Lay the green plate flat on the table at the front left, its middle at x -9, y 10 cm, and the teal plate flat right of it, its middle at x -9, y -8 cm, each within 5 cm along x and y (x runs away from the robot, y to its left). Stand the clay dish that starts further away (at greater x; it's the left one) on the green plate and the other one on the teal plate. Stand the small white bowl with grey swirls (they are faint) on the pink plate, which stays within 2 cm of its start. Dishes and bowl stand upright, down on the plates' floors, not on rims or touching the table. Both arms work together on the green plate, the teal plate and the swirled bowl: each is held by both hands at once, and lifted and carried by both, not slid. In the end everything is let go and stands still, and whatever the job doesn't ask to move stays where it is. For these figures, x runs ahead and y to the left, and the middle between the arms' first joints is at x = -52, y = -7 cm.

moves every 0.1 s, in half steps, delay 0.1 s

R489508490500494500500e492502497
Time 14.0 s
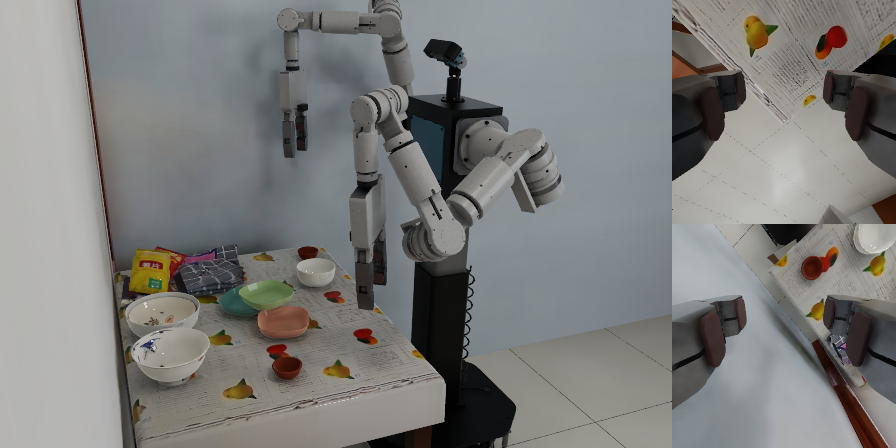C520 R468626794502600498464498407101e546516785 L524665591507600507536491593102e561622573

R457532459499480504500e470510489
R423564417498464506500e444522478 L498496499
R405596374496448505500e419536471
R403626333490438505500e402550465
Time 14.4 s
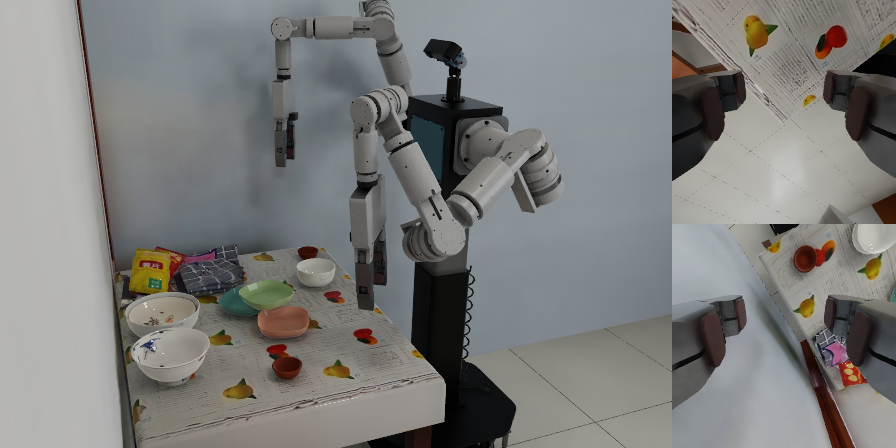C520 R456635783499600497483497401101e537520782 L524665591507600507536491593102e561622573

R416648296482436504500e395564462
R435658266475436506500e395576462
R461660254468440506500e398588465
R485644257466450505500e409592469
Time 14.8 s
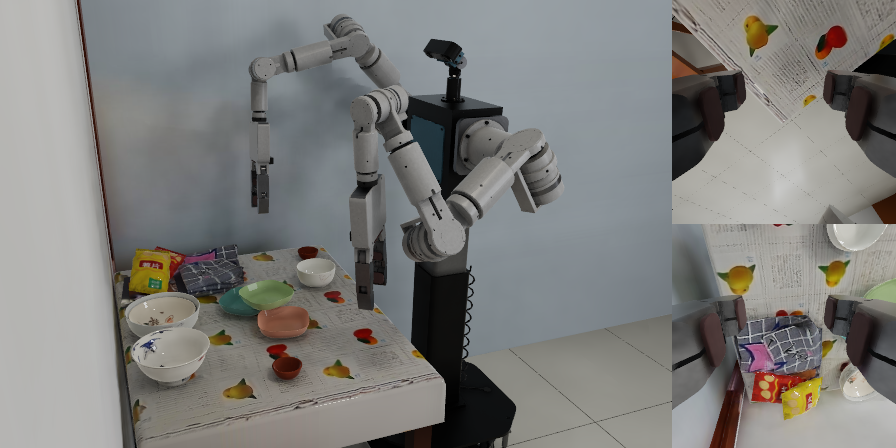C520 R439666738498598481532483407101e516534774 L524665591507600507536491593102e561622573

R502620282466462505500e424590475
R510594317469472504500e441580481
R511568364476482502500e456566486
R508538420485490501500e476540491
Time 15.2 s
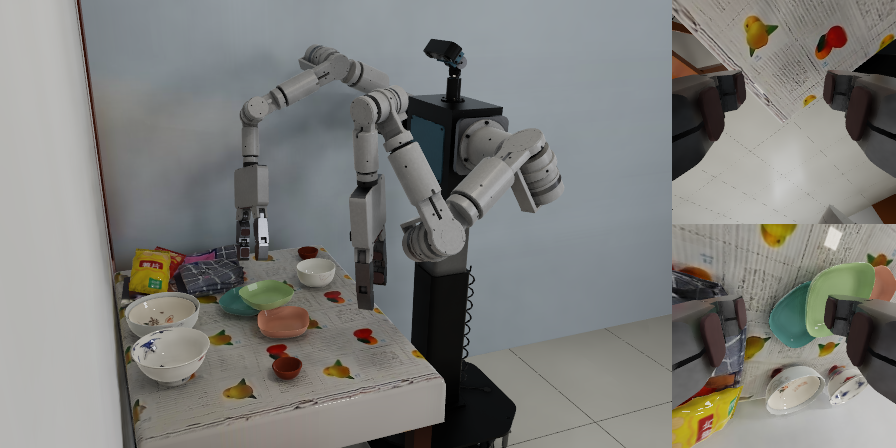C520 R438689695503591460557465425101e502550770 L524665591507600507536491593102e561622573

R503514469493498502500e492514497
R501504492
R499500496
R499500496
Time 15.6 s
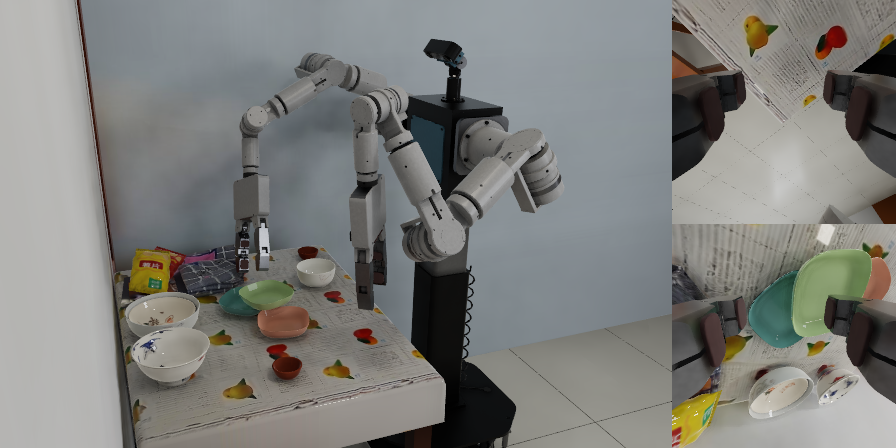C520 R438693688503589455559462428101e499554769 L524665591507600507536491593102e561622573

R499500496
R499500496
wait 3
L493502508503498499500e497500503
L473506533507490498500e490500511
L448512562513478498500e480498520
L423516583518470496500e472498530
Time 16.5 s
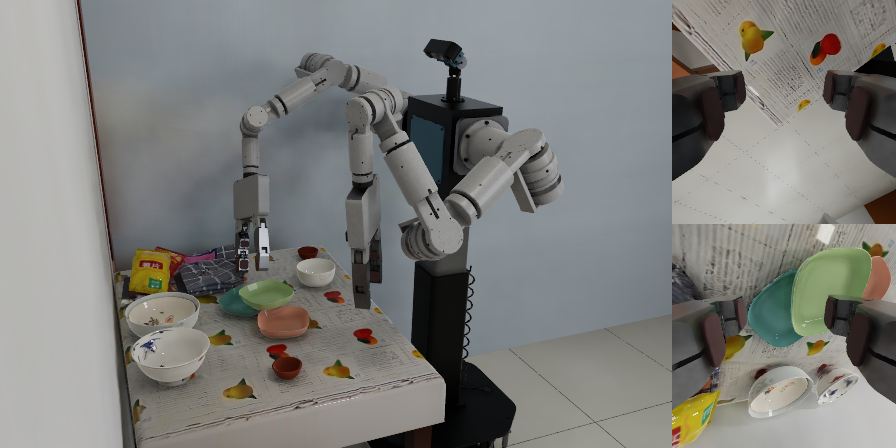C520 R438692688503589455559462428101e499554769 L520666596507599511530487594102e559622575

L405522600522464493500e464494540
L392528612522456491500e461492550
L385532614521452488500e459490555
L382540609517452487500e460486558
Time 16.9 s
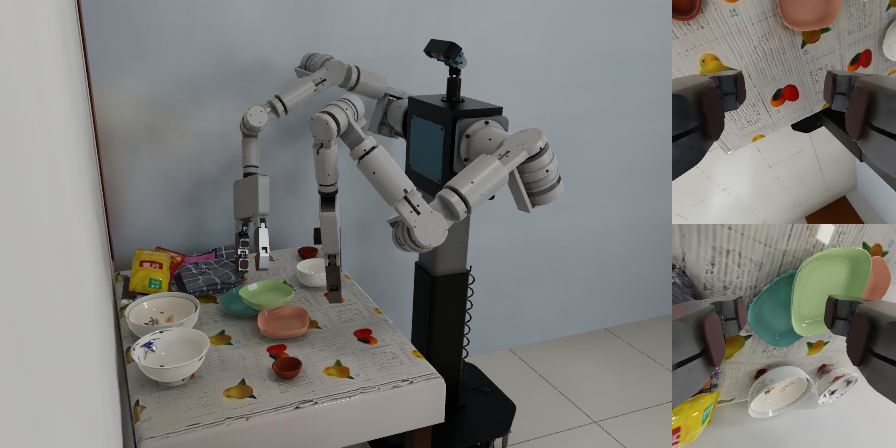C520 R438692688503589455559462428101e499554769 L498671618506596529499471596102e552621583

L388548600514452486500e461484560
L394556587510452484500e463484561
L408558573505456485500e468482559
L426558558502462488500e473484552
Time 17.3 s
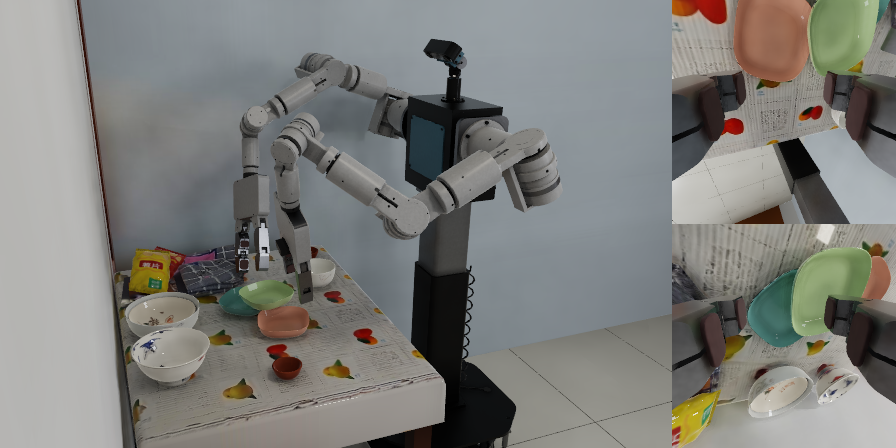C520 R438692688503589455559462428101e499554769 L477680636503592539465465587102e545618594

L440550544499470491500e480486544
L458540529498478493500e483486534
L478522515499488496500e491490520
L494508506e497494509
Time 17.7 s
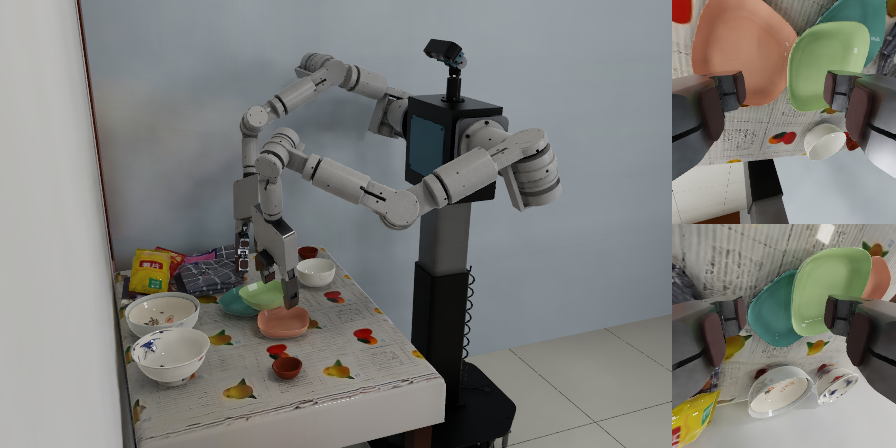C520 R438692688503589455559462428101e499554769 L462692646500592540442468575102e540616604

hold
hold
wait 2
R498504489501500498478 L504508508500500500477
R495508479501500498478 L507516515500500500477
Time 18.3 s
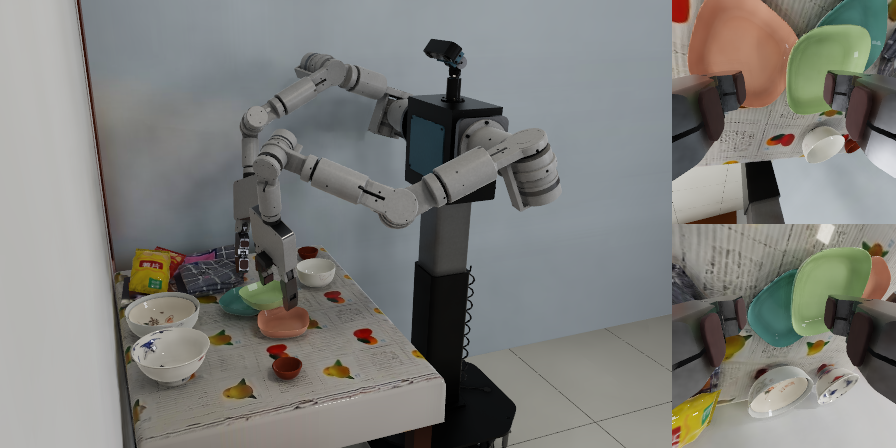C520 R438692687503589455559462429088e499555769 L462693647500592539441468574089e540615605

R497508486 L507512511
R501510485500500500479 L504512508500500500481
R499512480500500500477 L502516511500500500478
R500516481500500500484 L504518512501502498482
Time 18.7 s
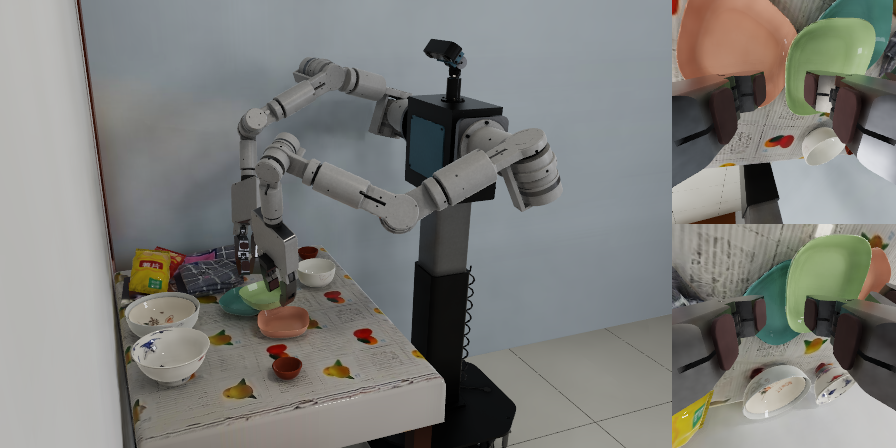C520 R437694683503589454559461429055e498558767 L463695649500592540441468574055e540619605

R504520484500500500488 L504518512501502498488
R505522487498500499505 L500518511500500500512
R506526489 L497520508
R507526492500500500494 L495522507500500500496
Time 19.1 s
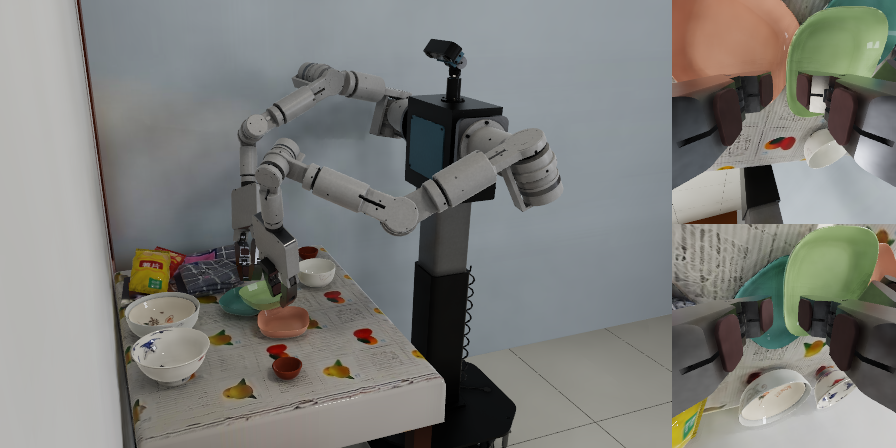C520 R438698680503589454558461429039e497562765 L463699651501592540441469575038e541621606

R507524492500500500495 L495522507
R504512495 L499512504500502500509
R503510497 L499510504500502500495
R504514495500500500494 L496514505500500500495
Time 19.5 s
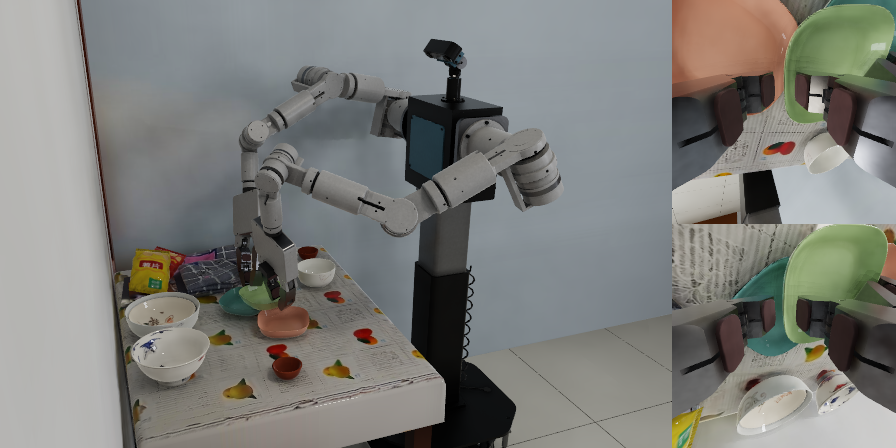C520 R439702679503589454558461429035e497564765 L462703653501592540442468575029e540622607

R506516496501500498495 L496514505
R505512498 L499512504500500500505e500494494
R503508499500500500496 L499510502500500500494e501492492
R503508499 L498508499498500499495
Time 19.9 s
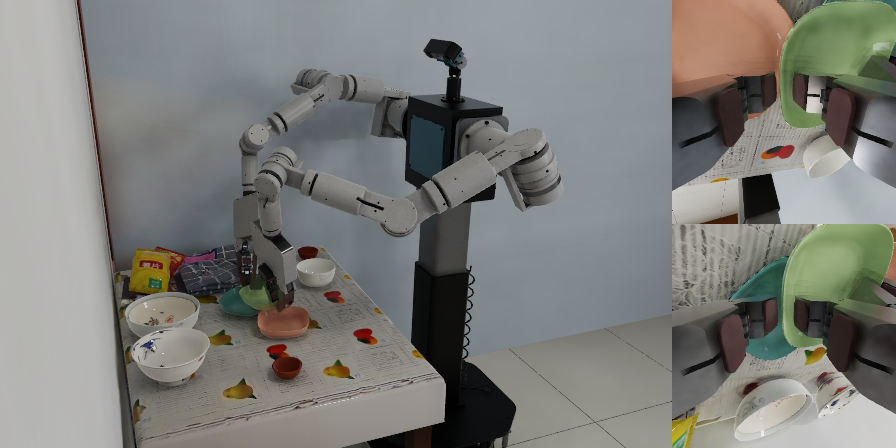C520 R439704678504589454558461429024e497566764 L461705654501592540442468575025e540622608

R501504498 L498502499500500500494
R501502498500500500495
R500500500500500500495 L500500500500500500507
R500500500500500500507
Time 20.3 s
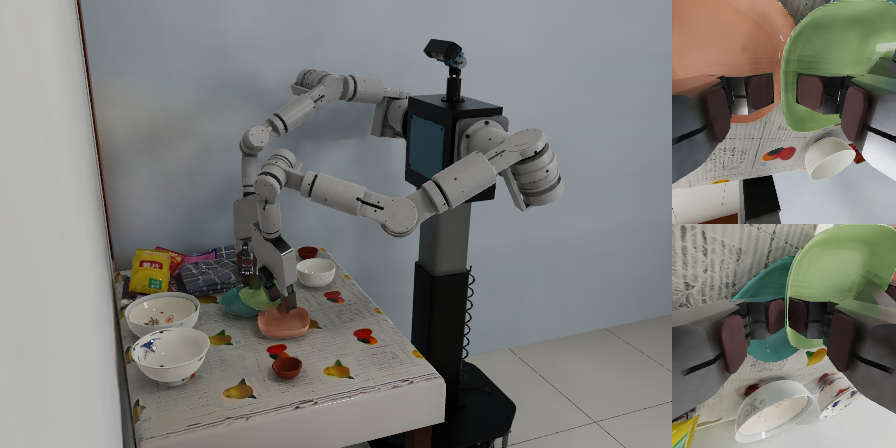C520 R439705678504589454558461429016e497567764 L461706654501592539442468575016e540621607

hold
hold
hold
hold
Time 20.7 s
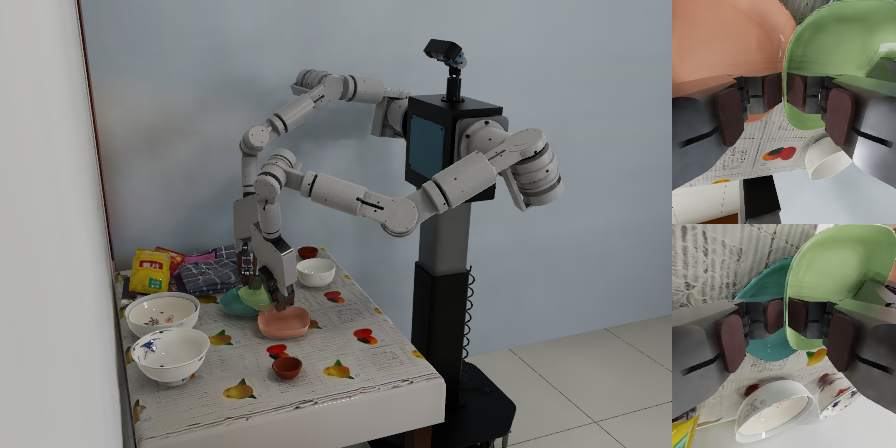C520 R439705678504589454558461429015e497567764 L461706654501592539442469575016e540621607

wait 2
R503500497 L497500503
R506500494 L494500504
R506494494 L495494507
R505488493 L495488507
R503470497 L497470503
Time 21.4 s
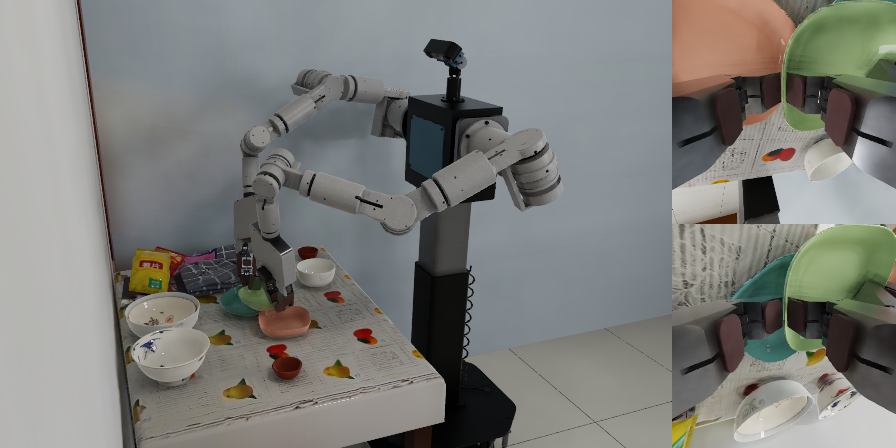C520 R439705677503589454559461429015e497566763 L461706653502592539441469575016e540620608

R503452499 L497452501
R501470498 L497468501
R498492499 L497492501
hold
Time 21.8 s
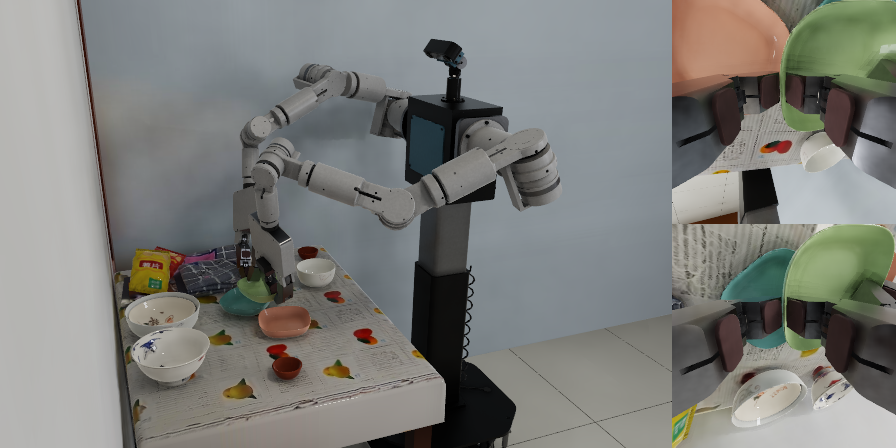C520 R439698677502589454559462429015e499562764 L460700653501592538442470575016e539616608

hold
hold
hold
R524486494 L521486495499502497500
R544470490498502499500 L542470490497502497500
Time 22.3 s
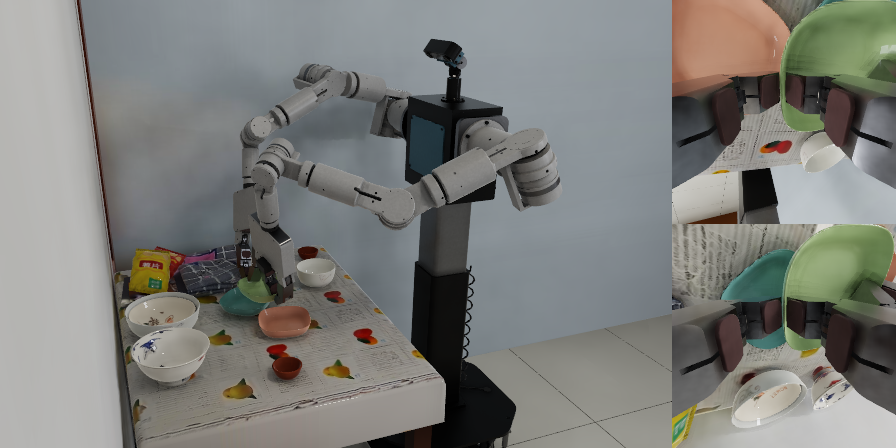C520 R441698677503589454559461429015e500561764 L462699653502592538442470576016e539617608

R555462488496502499500 L550462486496504499500
R560460487497502497500 L554462485496506499500
R556460486 L550464486496504499500
R551464488498502499500e526450516 L545468486496504499500
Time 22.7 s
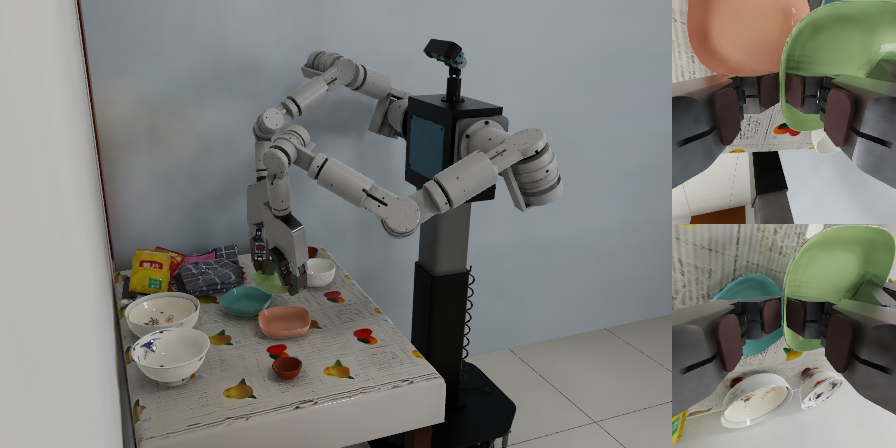C520 R452690674503588452557459429015e507552764 L472691651505593535443473578016e541621603

R539484491e508466518 L533488491
R532504494496502499500 L524506494498502499500
R525512496 L524514494
R527514495 L523514495498502499500
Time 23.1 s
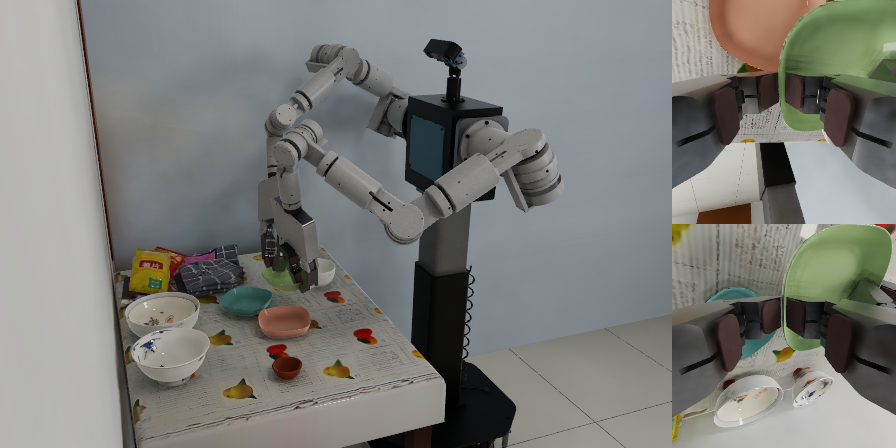C520 R460688673503587451555457428015e510545766 L479689649506594534445475580016e543624601

R525512494 L523514495497502497500
R525512494499500497500 L523514495
R525512494e493496508 L521512495
R518508496e492496510 L517510495498502499500
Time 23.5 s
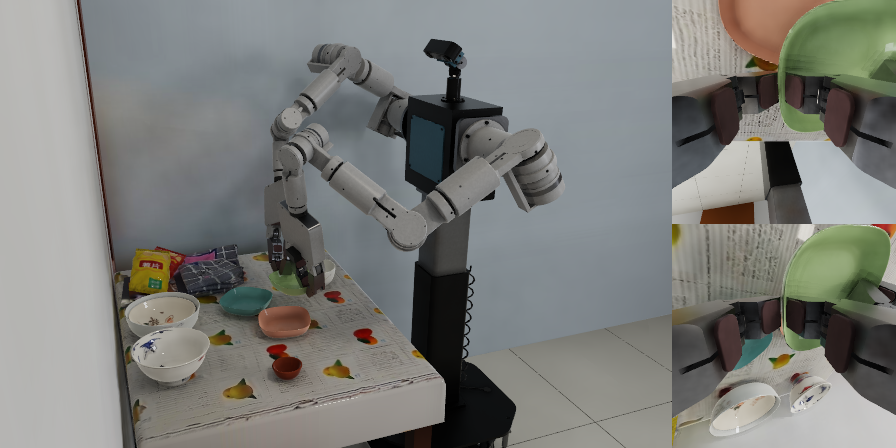C520 R464691671503587450555457429015e512545765 L484692647508594532445477581016e545628599

R521508495 L517510495e504518506
R525512494498502499500 L521512495e509522505
R525512494 L525514496498502499500
R527514497499500497500 L523512495
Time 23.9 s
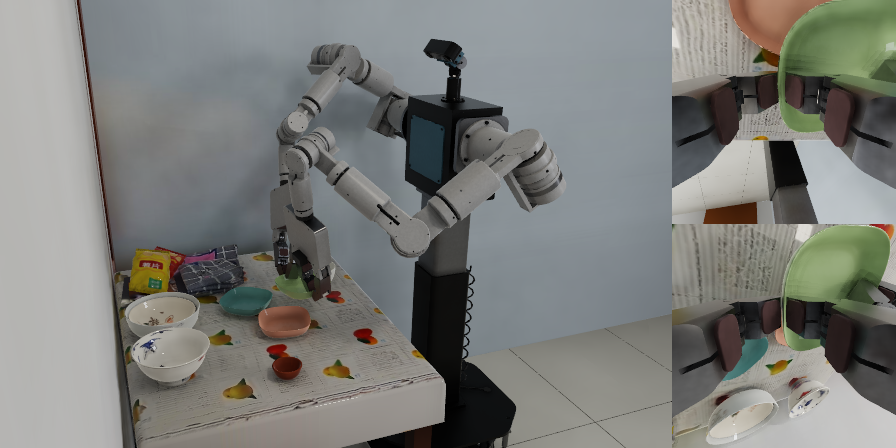C520 R469693670503586449553456428015e511544766 L489694646509595531446478582016e547632599

R525514494e494498504 L521512495498502499500
R525514494498502499500 L523514495
R527512495 L523514495499502497500
R518508496 L517510495
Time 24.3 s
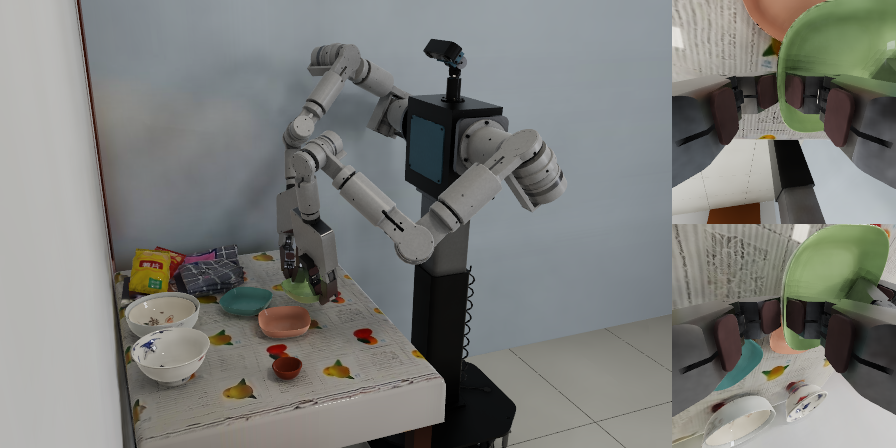C520 R474696669503585448553454428015e511543766 L493697645510595529447480583016e550636598

R518508496 L517508495498502499500
R523510495498500499500 L521512495
R525512494e489500507 L523514495498502499500
R527514495499502497500 L523514495
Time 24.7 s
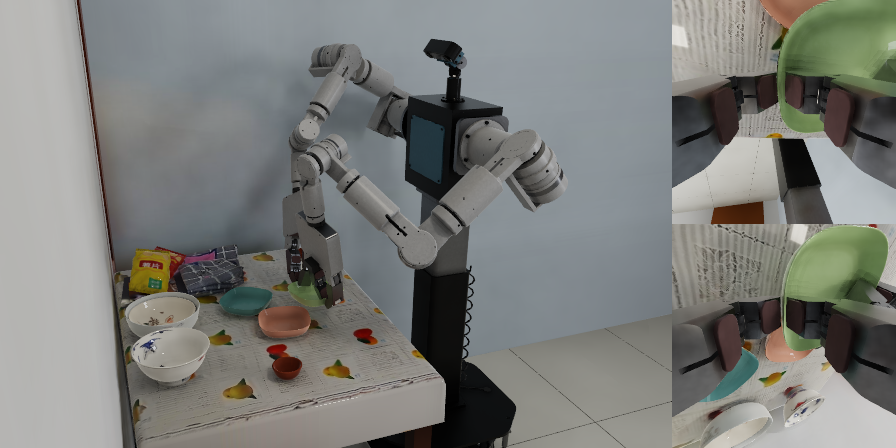C520 R478698668503585447553454429015e512543766 L498699644511595528448482584016e552639597

R528512493 L523512495498502499500
R525512494 L524514494
R525512494498500499500 L523514495499502497500
R520510497 L516510497
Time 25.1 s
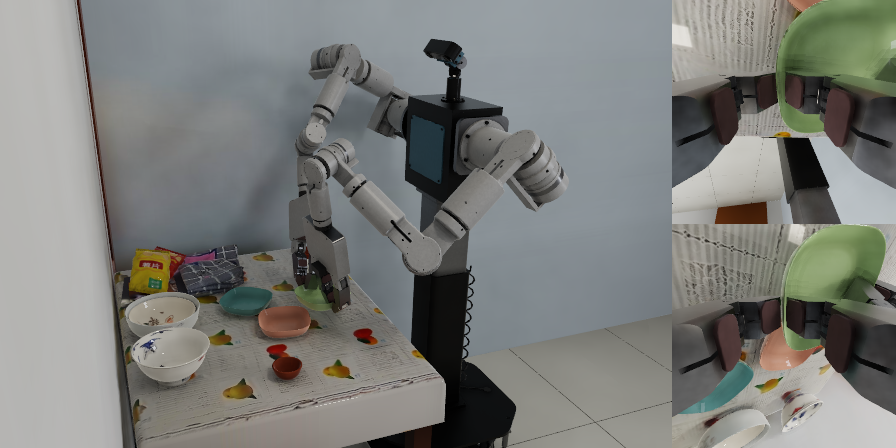C520 R483700666503584446552453429015e511544766 L503702642512596526449483585016e554642596

R518510498 L516508497498500499500
R523512495498500499500 L521512495498502499500
R525512494 L524514494
R525512494499502497500 L524514494498502499500
